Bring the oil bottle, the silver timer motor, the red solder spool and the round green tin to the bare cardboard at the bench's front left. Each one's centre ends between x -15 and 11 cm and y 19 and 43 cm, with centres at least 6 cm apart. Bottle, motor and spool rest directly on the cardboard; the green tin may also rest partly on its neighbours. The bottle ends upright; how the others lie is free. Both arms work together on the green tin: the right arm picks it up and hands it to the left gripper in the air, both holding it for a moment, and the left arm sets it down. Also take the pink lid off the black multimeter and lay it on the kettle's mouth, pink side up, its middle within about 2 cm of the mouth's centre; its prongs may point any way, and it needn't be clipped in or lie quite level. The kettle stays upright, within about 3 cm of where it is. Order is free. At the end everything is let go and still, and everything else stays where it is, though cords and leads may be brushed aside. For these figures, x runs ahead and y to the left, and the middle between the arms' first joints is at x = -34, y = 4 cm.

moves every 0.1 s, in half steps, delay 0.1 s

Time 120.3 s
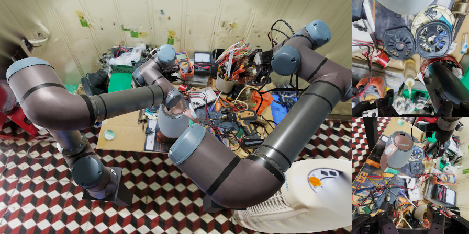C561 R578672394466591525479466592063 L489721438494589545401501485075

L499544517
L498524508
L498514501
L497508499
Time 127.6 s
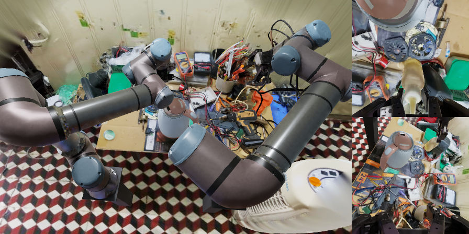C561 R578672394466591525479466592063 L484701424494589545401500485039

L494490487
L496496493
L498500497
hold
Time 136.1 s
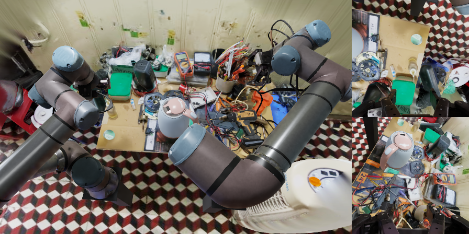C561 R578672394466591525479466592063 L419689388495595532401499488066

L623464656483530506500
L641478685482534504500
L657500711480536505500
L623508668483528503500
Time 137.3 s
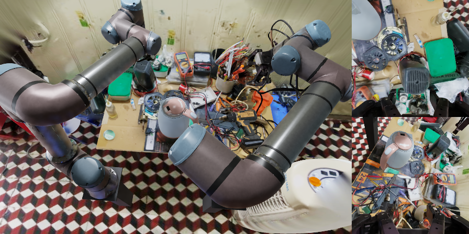C561 R578672394466591525479466592063 L463698449500599514404496526066

L584654655487526498500
L567638626489522497500
L548608593492516498500
L530574559494510499500
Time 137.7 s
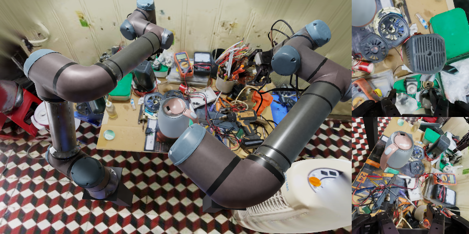C561 R578672394466591525479466592063 L473715468502600508407499537066

L517546534497506499500
L509526518
L505514508
L503510505
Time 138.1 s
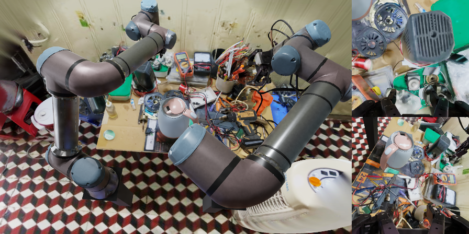C561 R578672394466591525479466592063 L476721473503600506408500540066

L502506503
L501506502
hold
hold
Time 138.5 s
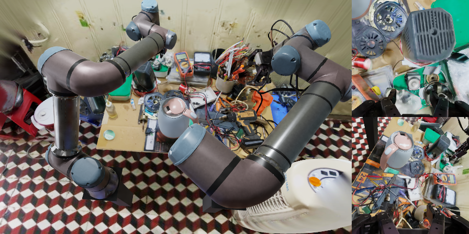C561 R578672394466591525479466592063 L476722474503600506408500540066

hold
hold
hold
L497510499500500500488
L497522502500500500488
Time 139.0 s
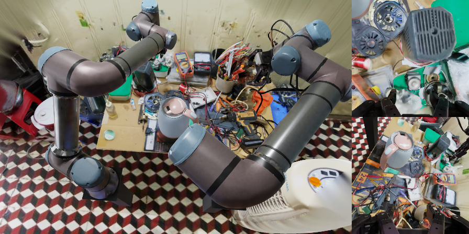C561 R578672394466591525479466592063 L476722474503600506408500540066

L496530505500500500488
L494538506
L494542506
L494544506
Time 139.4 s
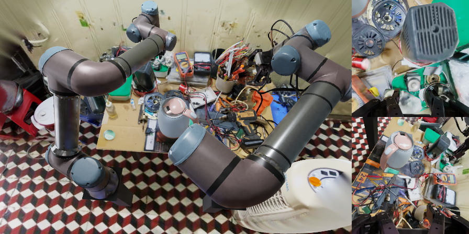C561 R578672394466591525479466592063 L476725474503600506408500540053

L496546505
L496546505
L498546504
L498546504
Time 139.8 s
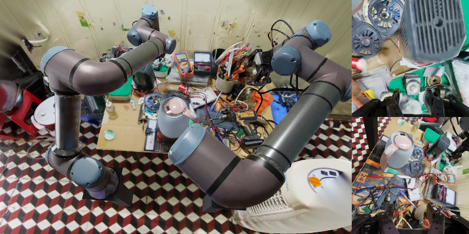C561 R578672394466591525479466592063 L475731475503600506408500540053

L498546501
L498546501
L498542501
L500538500
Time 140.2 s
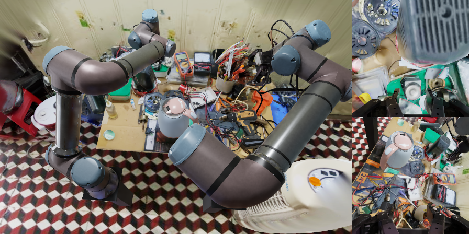C561 R578672394466591525479466592063 L475736475503600506408500540053

L500530500
L500524500
L500518500
L500514500
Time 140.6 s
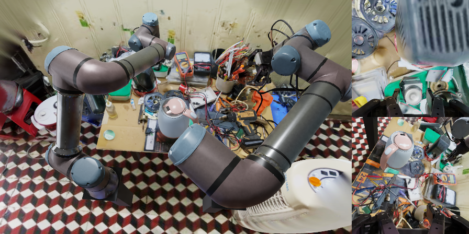C561 R578672394466591525479466592063 L475740475503600506408500540053

L500510500500498500460
L500506500500498500460
L500504500500498500460
hold
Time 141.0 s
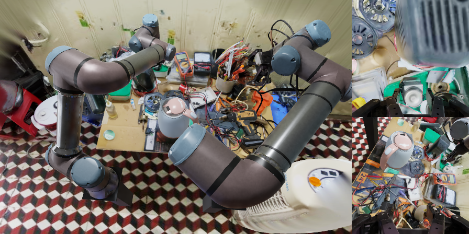C561 R578672394466591525479466592063 L475741475503600506408500540047

L500502500500500500460
L500502500500500500464
L500502500500500500464
L500500500500500500464
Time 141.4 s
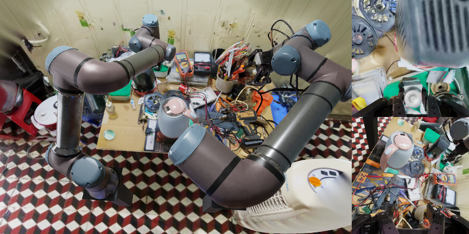C561 R578672394466591525479466592063 L475741475503600506408500539035

L500490500
L500478500
L500468500
L500458500
L501448502
L503444501
L503444501
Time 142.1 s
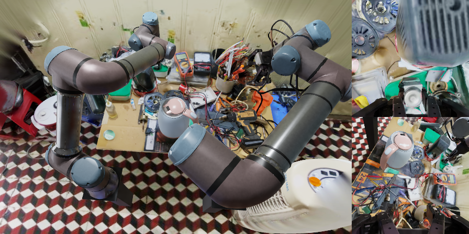C561 R578672394466591525479466592063 L475738475502600506408500539035

L504444502
L504444502
L504444502
L503454501
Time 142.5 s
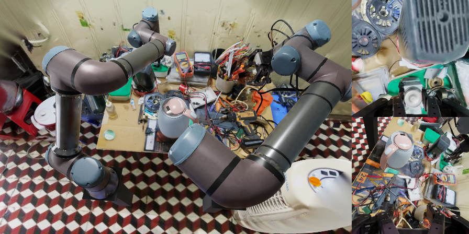C561 R578672394466591525479466592063 L475733475502600506408500539035

L503466501
L503476501
L501482502
L501486502
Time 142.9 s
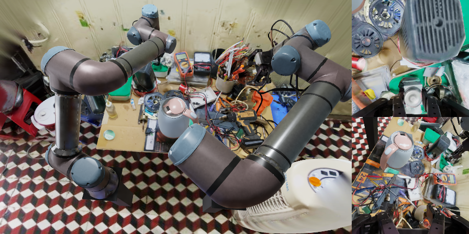C561 R578672394466591525479466592063 L475729475502600506408500539035

L501488502
L501492502
hold
hold
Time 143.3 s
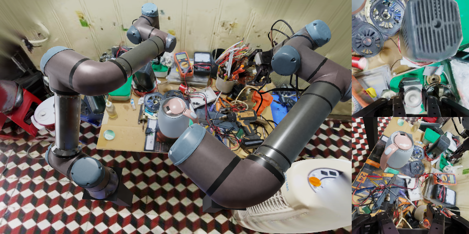C561 R578672394466591525479466592063 L475728475503600506408500539035

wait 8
L504480495
L516418481
L528334459
L536246433
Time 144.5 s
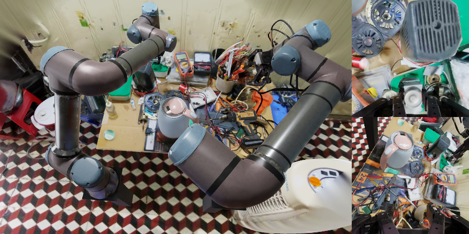C561 R578672394466591525479466592063 L476725474503600506408500539035

L530276439
L524248417
L515256406
L508310422
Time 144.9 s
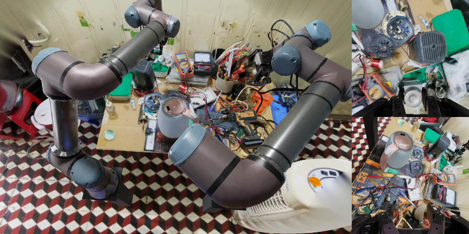C561 R578672394466591525479466592063 L480698467503600506408500539035

L502342431
L499398453
L498436471
L498462482
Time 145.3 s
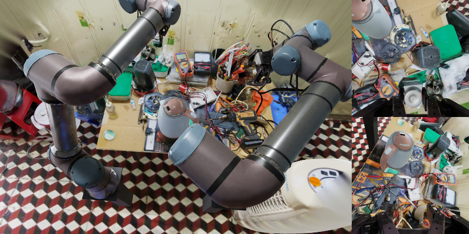C561 R578672394466591525479466592063 L481678459503600506408500539035

L499478491
L500488496
hold
hold
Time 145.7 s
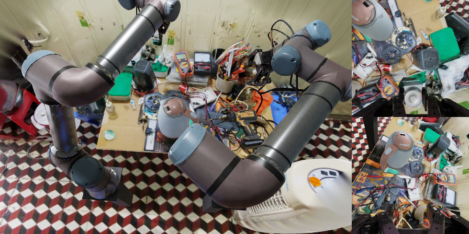C561 R578672394466591525479466592063 L481674457503600506408500539035

L499506503
L499506503
L499506503
L499506503
L499506503
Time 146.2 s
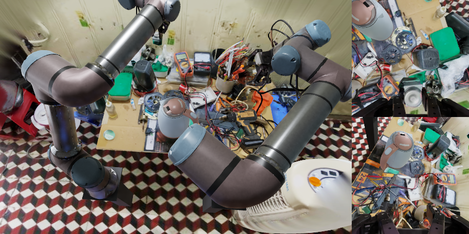C561 R578672394466591525479466592063 L481674457503600507408500539035

L498504501
hold
hold
hold
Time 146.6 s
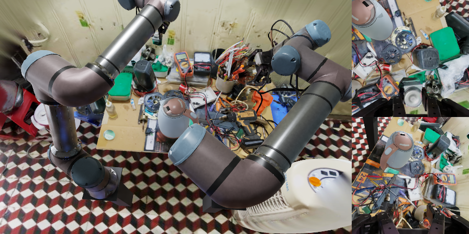C561 R578672394466591525479466592063 L481674457503600507408500539035

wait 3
L501500497500502500490
L500504488
L499512475
L497520457500504500490
L494528438
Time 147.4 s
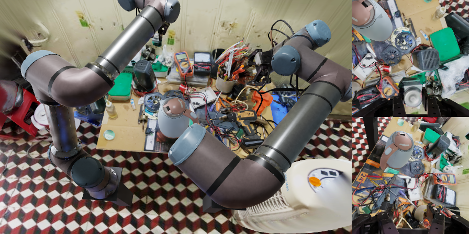C561 R578672394466591525479466592063 L480676456502600506408500540035

L490540419500506500490
L483554400500506500490
L475568381502508499490
L466582366502508499490
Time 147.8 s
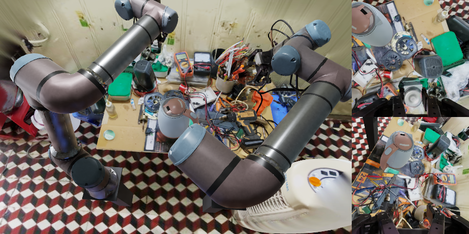C561 R578672394466591525479466592063 L479681447502600506409500542035

L456596350502508499490
L446610338502508499490
L435624328500510500490
L426636320500510500490
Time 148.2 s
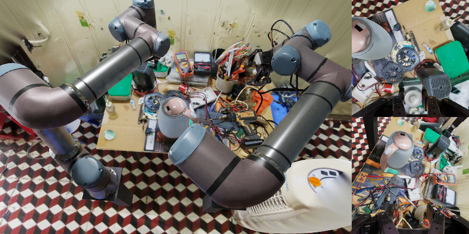C561 R578672394466591525479466592063 L475692430503600506411500545035

L415648315500510500490
L407658313502510499490
L426622358502508499490
L421626358502508499490
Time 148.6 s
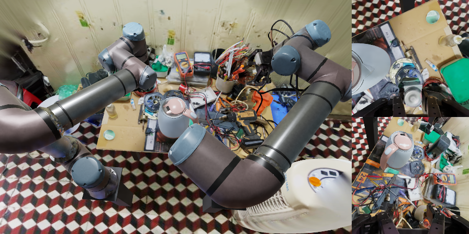C561 R578672394466591525479466592063 L465709408503600506413500549035

L415632360502508499490
L406644353500508500490
L400652350500508500490
L399652356500506500490
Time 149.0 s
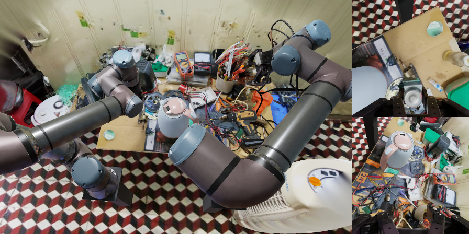C561 R578672394466591525479466592063 L455724391503600506414500552035

L400644366500506500490
L408632383
L420616401502506499490
L434594421
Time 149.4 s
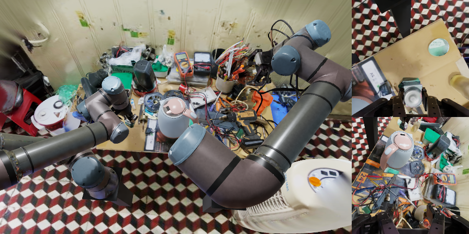C561 R578672394466591525479466592063 L443742374503600505416500554035

L453568444
L471544464
L483524480
L492512491
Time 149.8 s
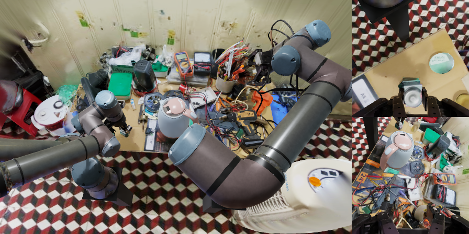C561 R578672394466591525479466592063 L437751367503600506417500555035

L497504495
hold
hold
hold
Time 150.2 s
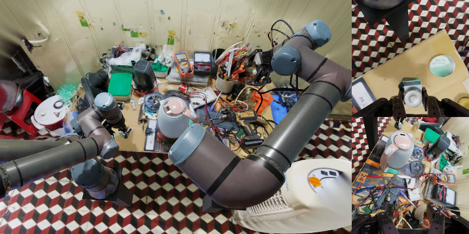C561 R578672394466591525479466592063 L436752366504600506417500555035

L501510502
L501520502
L501530502
L501536502
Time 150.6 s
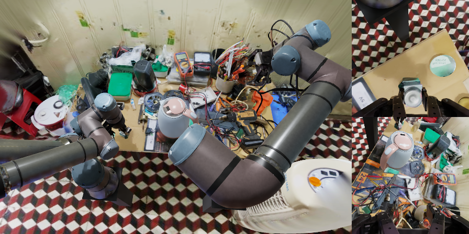C561 R578672394466591525479466592063 L436753366504600506417500555035

L500536500
L500536500
L500530500
L500524500
